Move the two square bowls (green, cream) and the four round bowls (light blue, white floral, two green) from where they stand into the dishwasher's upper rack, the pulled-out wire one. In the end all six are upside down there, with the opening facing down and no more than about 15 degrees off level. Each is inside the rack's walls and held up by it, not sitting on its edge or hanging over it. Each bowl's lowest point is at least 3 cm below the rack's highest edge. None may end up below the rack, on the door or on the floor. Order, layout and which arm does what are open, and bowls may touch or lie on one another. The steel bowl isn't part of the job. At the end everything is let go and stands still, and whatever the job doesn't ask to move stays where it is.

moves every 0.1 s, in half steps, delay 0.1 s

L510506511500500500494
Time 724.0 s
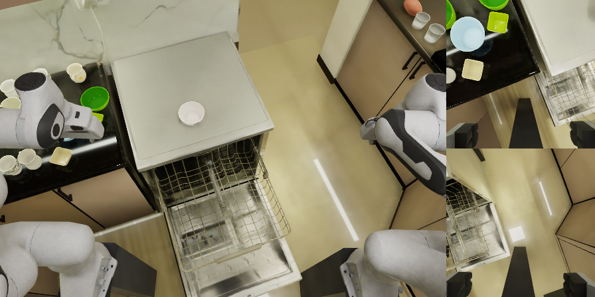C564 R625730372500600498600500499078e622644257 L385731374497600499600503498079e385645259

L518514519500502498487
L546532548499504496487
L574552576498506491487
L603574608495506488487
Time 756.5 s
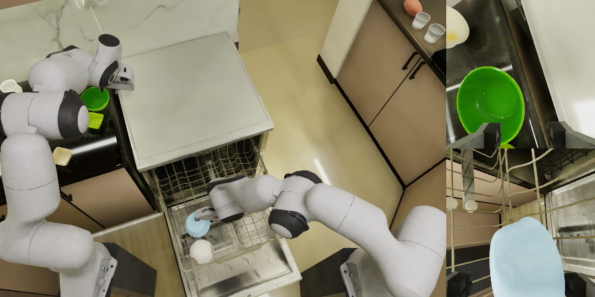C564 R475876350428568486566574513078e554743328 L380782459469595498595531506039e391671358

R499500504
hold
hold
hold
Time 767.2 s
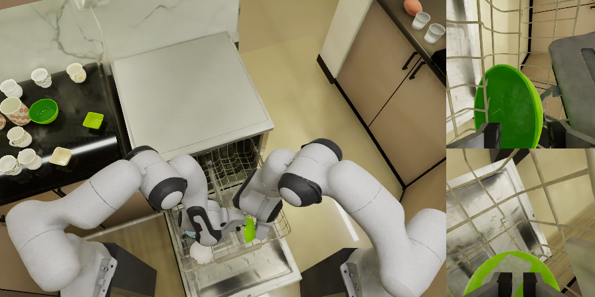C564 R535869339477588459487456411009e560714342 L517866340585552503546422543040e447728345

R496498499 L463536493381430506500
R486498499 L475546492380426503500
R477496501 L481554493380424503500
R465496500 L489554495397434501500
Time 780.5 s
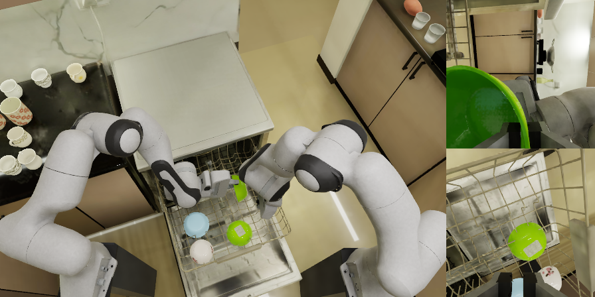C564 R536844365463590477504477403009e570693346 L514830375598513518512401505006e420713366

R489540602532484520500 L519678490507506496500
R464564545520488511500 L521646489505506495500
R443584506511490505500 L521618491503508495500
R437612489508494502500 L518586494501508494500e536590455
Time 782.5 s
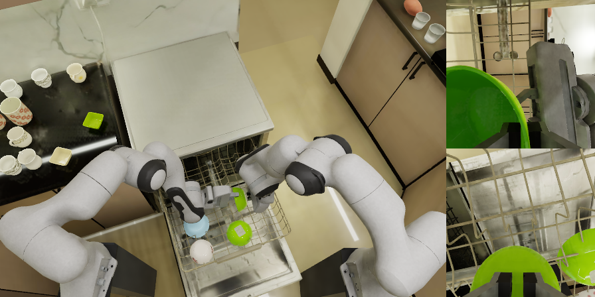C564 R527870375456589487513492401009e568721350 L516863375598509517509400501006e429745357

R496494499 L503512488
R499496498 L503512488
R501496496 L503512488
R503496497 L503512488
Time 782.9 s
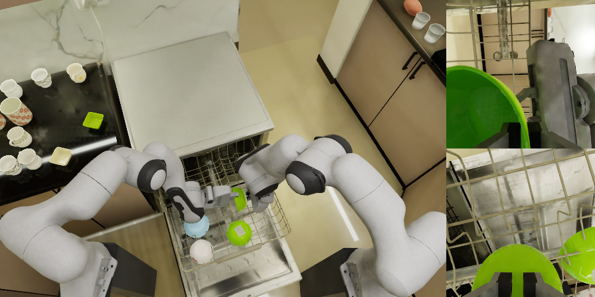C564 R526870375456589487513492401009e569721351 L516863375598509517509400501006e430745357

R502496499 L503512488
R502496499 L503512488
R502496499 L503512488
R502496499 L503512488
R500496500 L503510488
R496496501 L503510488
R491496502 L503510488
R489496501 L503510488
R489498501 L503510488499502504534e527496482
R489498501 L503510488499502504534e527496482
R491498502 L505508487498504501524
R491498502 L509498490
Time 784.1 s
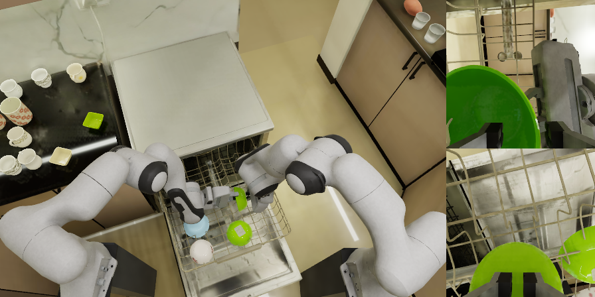C564 R526870375456589487513492401009e569721350 L515865374598512516512401501040e431745355

R491498502 L507492498
R491498502 L501492504
R494498501 L497494505
L497496503499498504500
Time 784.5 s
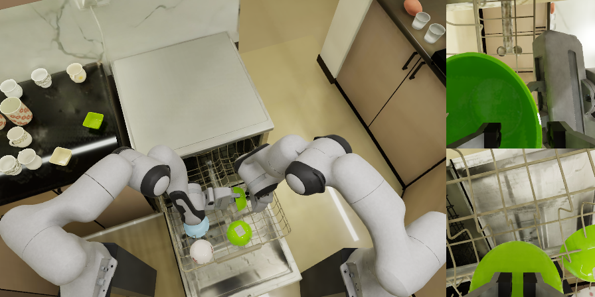C564 R525869376455589487513492401009e568721350 L516865373598510515510401502039e433745354

L498494501500498510500
L496492499495500528500
R503502503 L495488497492500548500
R503502503 L482484491489500561500e544386496
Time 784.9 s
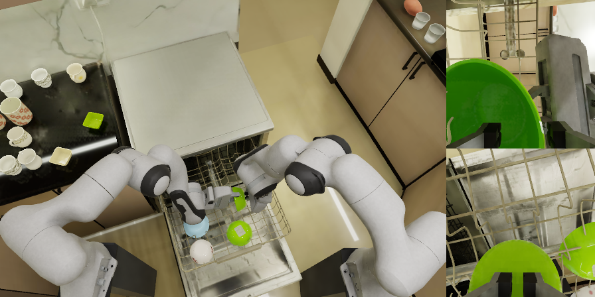C564 R524869375456589487513491401009e568721350 L515866375597519517518402503039e434741354

R503502503 L471478485483502568500e548376491
L450478477466494553500
L432480475450484535500
L429494478424466516500
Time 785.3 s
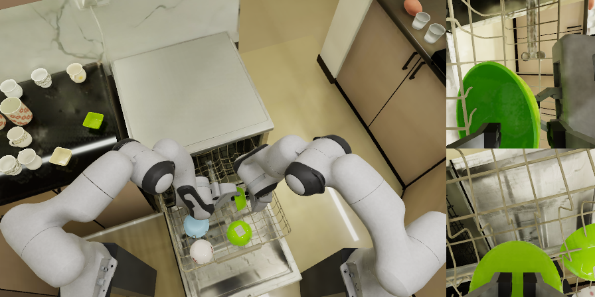C564 R525869376456589487513492401009e568721350 L513865374588545515542411518039e437731354

L432510483404450505500
R498500500 L448524487387436497500
R496500499 L464534489381432491500
R486500497 L476544490379428489500
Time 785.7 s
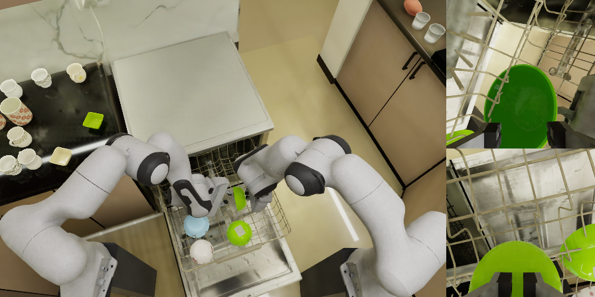C564 R525869376456589487513492401009e568721350 L504867373583553515529435571039e433730358

R478498497 L483552494381426489500e445566523
R466498496 L490552498398436489500e460564511
R456498493 L495548497414446491500
R460500494 L501534496440466493500
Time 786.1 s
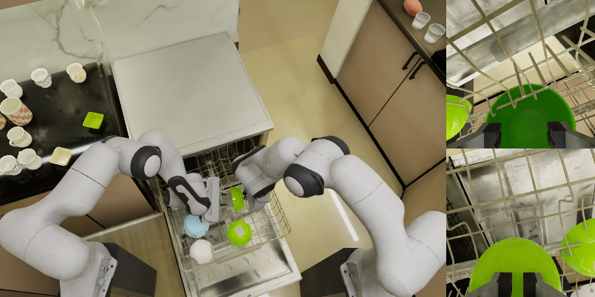C564 R521869375456589486513491401009e566721348 L501874372581556515493484598039e427736361

R467502494 L503522497462480497500
R482506498 L504512499480490499500e501512496
R494508501 L504506501489498501500e510502494
R501508504 L499506498
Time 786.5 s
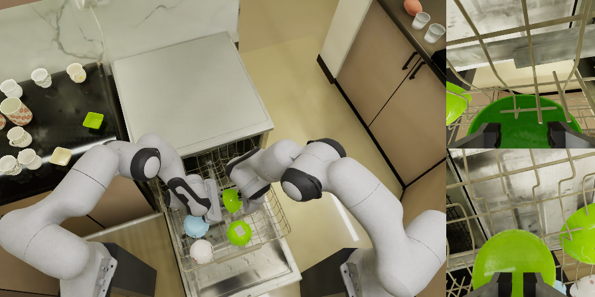C564 R516868374456589486513491401009e564721346 L501876372581557515483500598039e426739361

R503510505 L495510495
R505500503 L483518492498504510500
R507490504 L473526491498504516500e525500483
R516464504 L464536489495504530500e539498475
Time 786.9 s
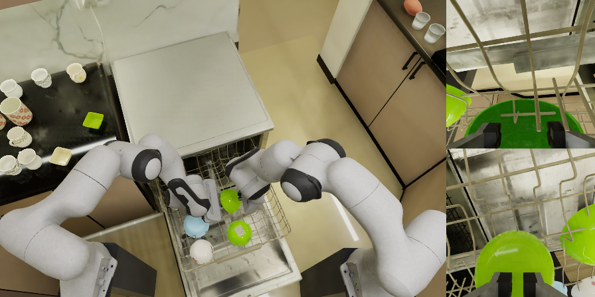C564 R517868374457589487513492401009e564721347 L498879372579560514482500598039e428739359

R522442503 L460542488493504544500
R530414503 L470532488493504546500
R535392498 L480522491494504542500
R538386495 L481502493497504530500
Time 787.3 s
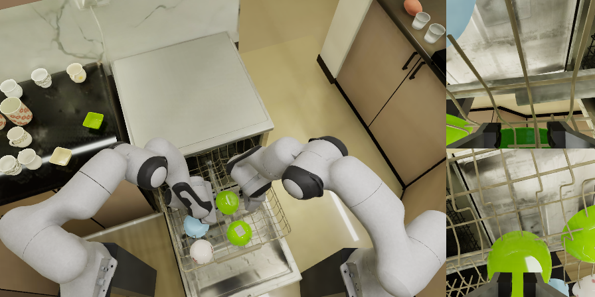C564 R519861377457589488511492401009e566715348 L493884370566574511483501599039e433739356

R538390489 L474490496497504520500e526472488
R533412483 L466464496499502512495e516446502
R528432478497494503500 L460442494500502510495
R520454476497494503500 L468400488499502506500
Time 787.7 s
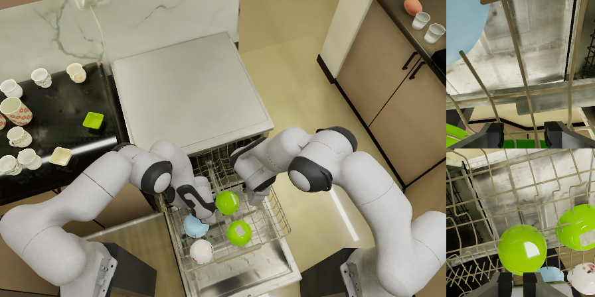C564 R522851378457590489511493401009e568706348 L490883371562578511483500598031e435735355

R516468477497494503500 L480364483
R511476480497494503500 L487324478
R509480482497494503500 L488294474501506502500
R508480483499496504500 L485274469501508502500
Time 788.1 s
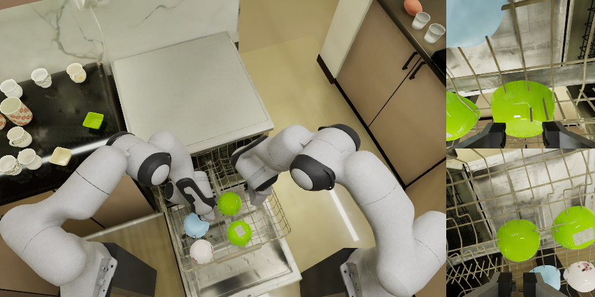C564 R523850377458590488511492401009e568703348 L491866371561578511481501598031e436719356

R506480485499496504500 L480266466501508502500
R505480487499496506500 L474266463501508504500e455276458
R502484492 L470268462501508504500e447284440
R501490496 L469272459501508504500
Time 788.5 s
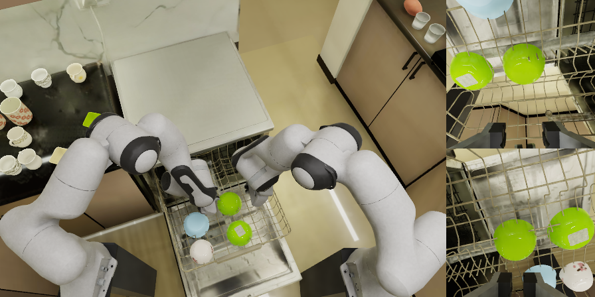C564 R524848376457589487513492401009e569701348 L493835370562577511482500598031e432692353

R500496498 L471274458501508504500
L471278458511522499500
R498504500 L468280463520536493500
R498504500 L463296468539558483500
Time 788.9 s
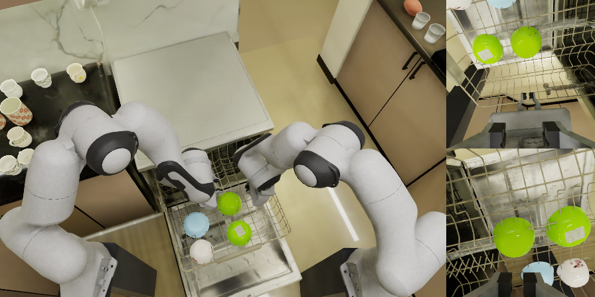C564 R524847375456589487513492401009e570700349 L495803366566575510487498599031e423667342

R498504501 L455310472553572476500
R498504501 L432354485562576474500
R498504501 L406392495566574475500
R498504501 L363442520561564486500
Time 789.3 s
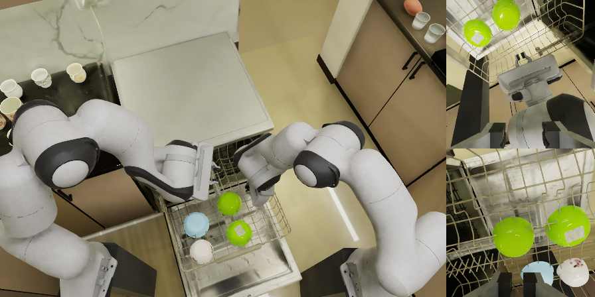C564 R524847375455589487513492401009e570700349 L493778366579561505517471594031e410651329

R500504502 L335478542554554497500
R500504502 L312500559548544506500
R498504501 L307508566543538509500
R500504502 L306508568538534512500
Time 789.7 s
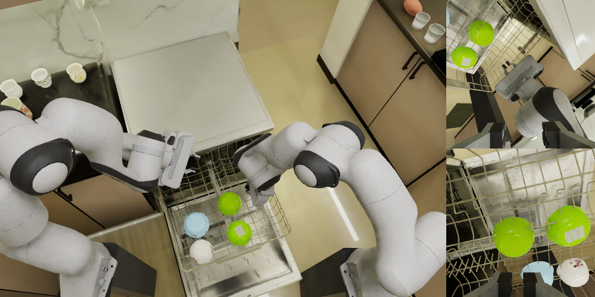C564 R524847375455589487513492401009e570700349 L469775377580559503535449579031e400646324

R500504502 L310508568536532513500
R500504502 L314506567535530515500
R498504501 L316506568535530515500
R498504501 L320506571535532517500
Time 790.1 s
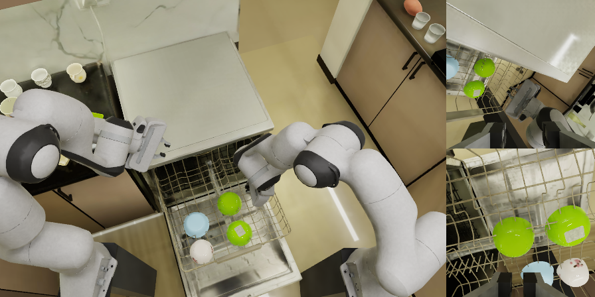C564 R524847375455589487513492401009e570700349 L441776391577564504546440565031e392645326

R498504501 L323508576535534517500
R500504502 L324510580534536519500
R500504502 L325516582534538521500
L325522584535542525500
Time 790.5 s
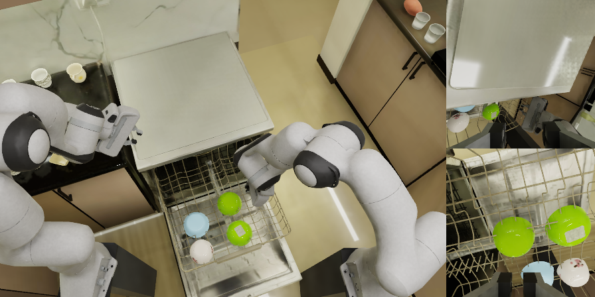C564 R524847375455588487513492401009e570700349 L414774403572569506559435548031e385646328

L324526586535546527500
L326528587532550530500
L326530589529554534500
L323530592525560541500
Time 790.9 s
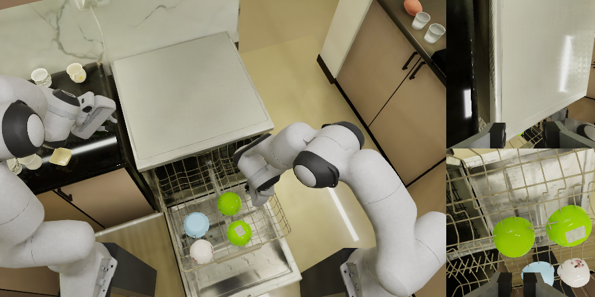C564 R523848375455588487513492401009e570700349 L388775416562579506576439524031e380650335

L322530594520564546500
L336540587513564547500
L350550582510562544500
L386556562504550534500
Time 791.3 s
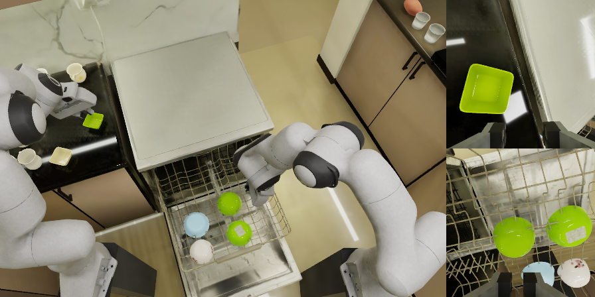C564 R524848376456589487513492401009e570701349 L363777429542591499591458497031e376656343

L417558545502540525500
L450546527501528515500
L471532516500520508500
L482518508501516506500
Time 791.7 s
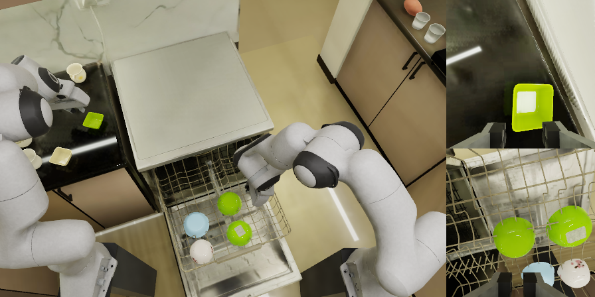C564 R524848376456589487513492401009e570701349 L354783435534594495593465485031e374662350

L485510502501514506500
L485506501501512504500
L486506499499512504500
L488506497499510504500
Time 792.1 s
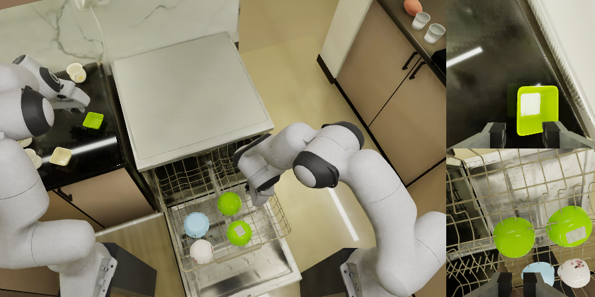C564 R524848376456589487513492401009e570701349 L354784435533594494593467482031e374663351

L490506498500506502500
L494504499
L496502499
hold
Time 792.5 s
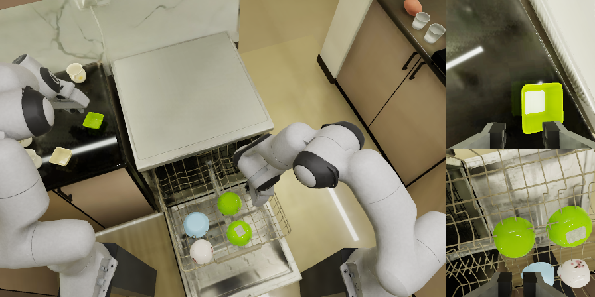C564 R524848376456589487513492401009e570701349 L352784435531595493592468480031e374663351

hold
hold
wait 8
L504506499
L508514500
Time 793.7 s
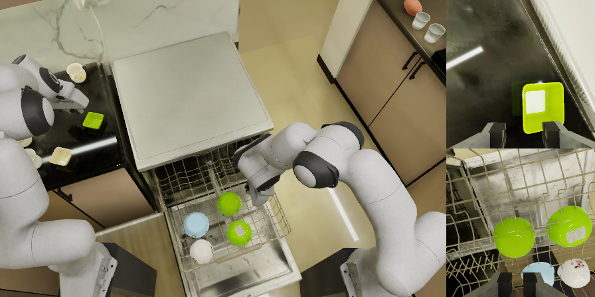C564 R524848376456589487513492401009e570701349 L352785435532595493592467480031e374664351

L515536498
L519558497
L524578496
L526590496
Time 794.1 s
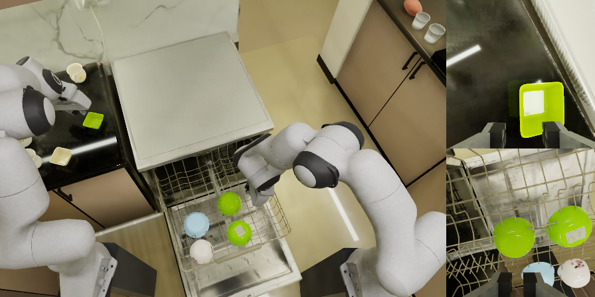C564 R524848376456589487513492401009e570701349 L355789434532594491592467479031e374666353

L523578499504496501494
L518564500506496501494
L509538504506496501487
L502518507506498501489
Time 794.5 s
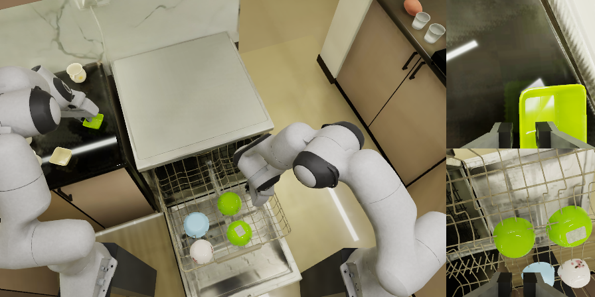C564 R524848376456589487513492401009e570701349 L358799433532594490592467480021e374670357

L500508508506498501488
L500504508508498502496
L500504508506498501500
L501504506506498501500
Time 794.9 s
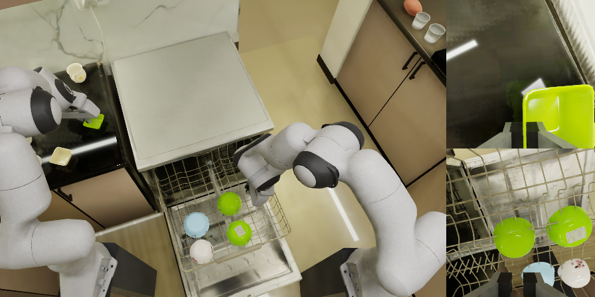C564 R524848376456589487513492401009e570701349 L358800433532594491592467480002e374670357

L501504504
L501506502
L500494498502498500504
L499482496
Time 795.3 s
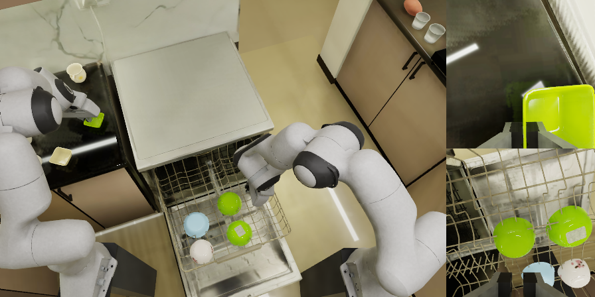C564 R524848376456589487513492401009e570701349 L358800434532594493592467480002e374670357

L501442494
L504402493498498500500
L528376478492484490500
L554364458486468482500
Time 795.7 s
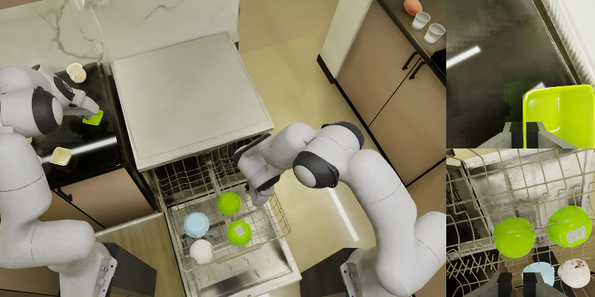C564 R524848376456589487513492401009e570700349 L358793436532594494593467481002e376667354

R496490499499498504540 L596388427470444470500
R492480498500496508540 L631416405459424459500
R480448497500492525540 L658442387442410453500e510434424
R470420495501486539532 L670456377430404450500e509442428
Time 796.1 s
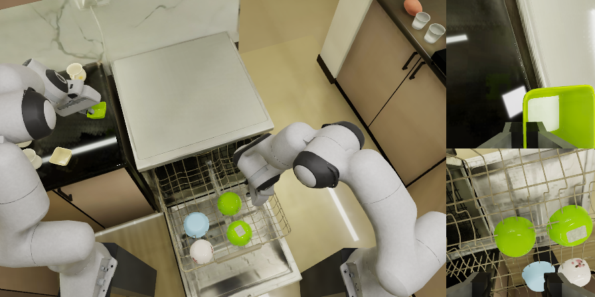C564 R522845376452587486515493401063e572697349 L378780426554584494582449525002e379657345

R463388493503482556521 L675458374419404451500
R462364495504480569507 L673456376413406452500
R464348495508480574500 L670450377405410452500
R467342494510482577500 L670448379400414453500
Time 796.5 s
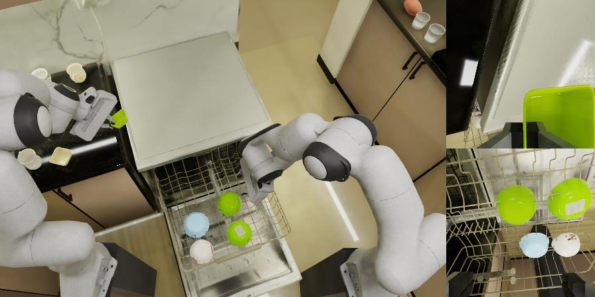C564 R515831376433572482524498403077e578690351 L401778412574567494549452573002e381653339

R466342489514484578500 L672448380396420456500
R464344487516486578500 L672448380391426457500
R462346487518490577500 L671448382387434456500
R462348488518492577500 L671448384385438455500
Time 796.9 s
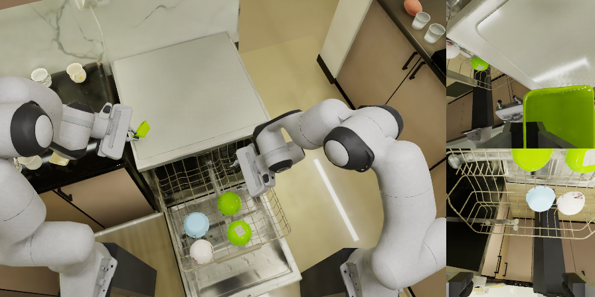C564 R508809375412543479529513405077e588681352 L428773397589545499505493600002e386649334

R453346490520496577500 L668448385383444455500
R447346491522500578500 L666450386382448454500
R436352490521504573500 L664450388382454452500
R430360491520506569500 L661452389384458451500
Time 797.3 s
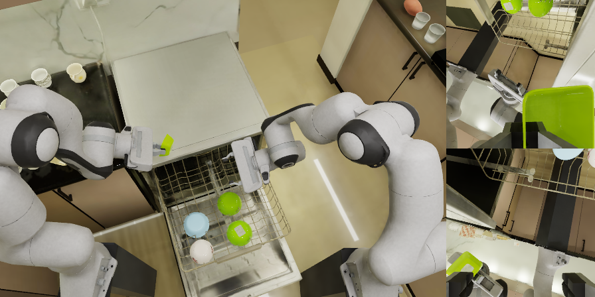C564 R499787373403510477525529408077e594677352 L454769382597525507481550584002e392648331

R438388493517508556500 L639454405399468457500
R447412497516510545500 L617458418413476460500
R468444506511510530500 L577464447439486471500
R482466514509508521500 L545470468460492478500
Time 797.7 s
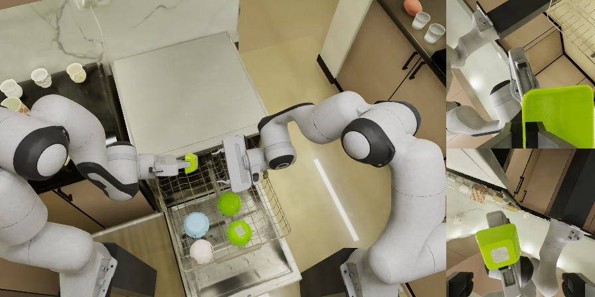C564 R489773370403491478517539409077e595676352 L474766369598512515482585550002e398647329

R493482519507508514500 L520476486477496484500
R499488520505508512500 L508480494487498486500
R500490518505508512500 L503482495490500489500
R500490518505508512500 L504482493492500490500
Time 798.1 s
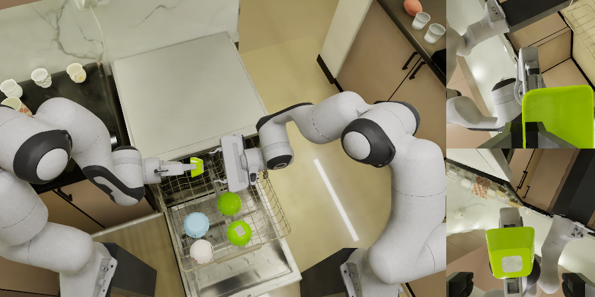C564 R488772370403489478516540410077e595676352 L476765368598511516483589543002e399647328

R500490518505508512500 L504482493494502490500
R500494516504506509500 L504482493494502490500
R500498510501504506500 L504484493496502493500
R499502506 L501488494
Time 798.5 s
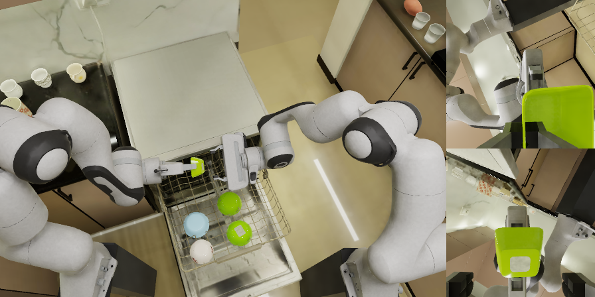C564 R489770372403486480512542410077e595676353 L477764367598508516486590541002e399647328

R498504501 L499492498
R496504499 L498494500
L498496500
L498496500
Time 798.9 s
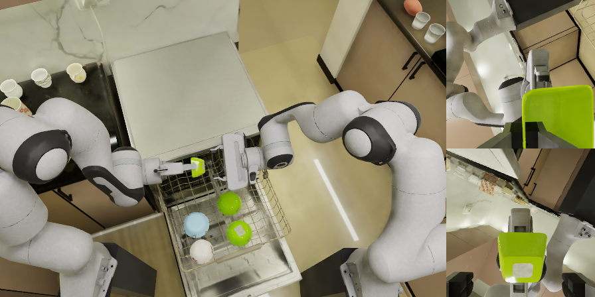C564 R489771372403485481511542410077e596677354 L477763367598507516487591540002e399647328

hold
hold
hold
hold
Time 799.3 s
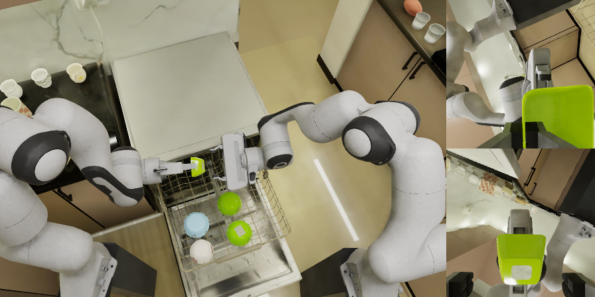C564 R488771372403485481511542410077e596677354 L477763367598507516487591540002e399647327

R495498495500500502500
R488498489499500506500
R468494486
R450494484
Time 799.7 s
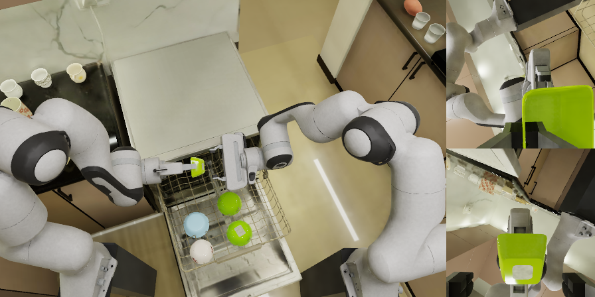C564 R487770371403483481510541410077e595678354 L477763367599507515487590541002e399647327

R438494485
R432494485
R443500490
R456504493
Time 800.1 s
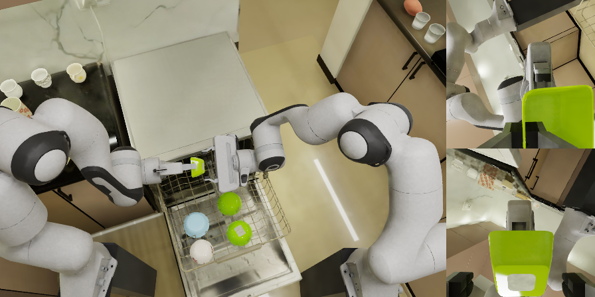C564 R479768369404480481510541409077e592679353 L477763367599507515487590541002e399647327

R476508498
R487510503
R493510502501502496494
R495510503501502496494
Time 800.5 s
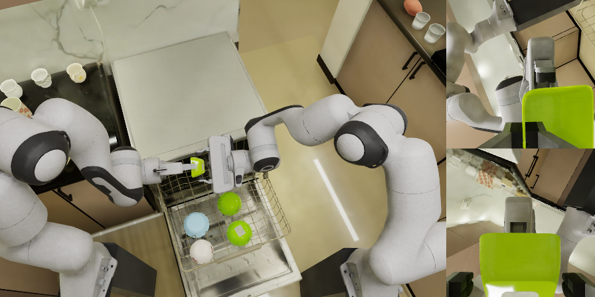C564 R477767369404480481509542410074e591680353 L477763367599507515487591541002e399647327

R496510501501500496487
R496508501501500496487
R496506501501500496494
R496504501501500496487
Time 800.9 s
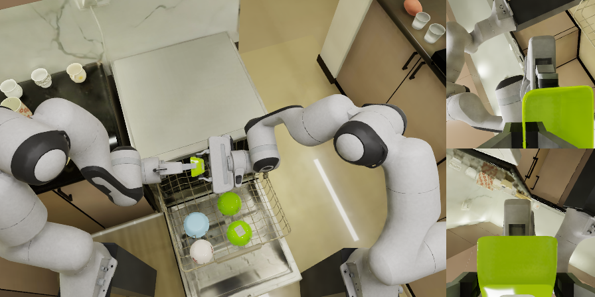C564 R476768369404481481510541409061e590680353 L476763367599507516487590541002e398647327

R496504501501500496494
R498502500500500498494
R498502500500500498494 L503500497
R498502500500500498504 L503500497
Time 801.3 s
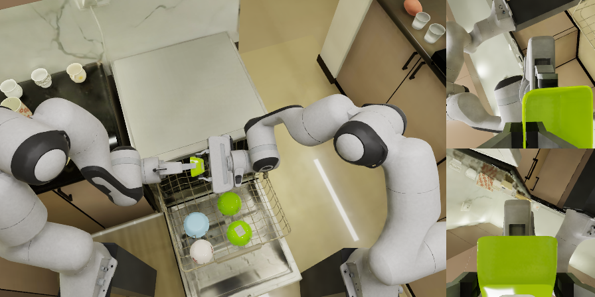C564 R476768369403482481510542410061e590680353 L476763367598508516487590541002e398647327

L503500497
L503500497
L505500497
L505500497
L505498497
L505498497
L504498499
L504498499
L504498499
L504498499
L504498499
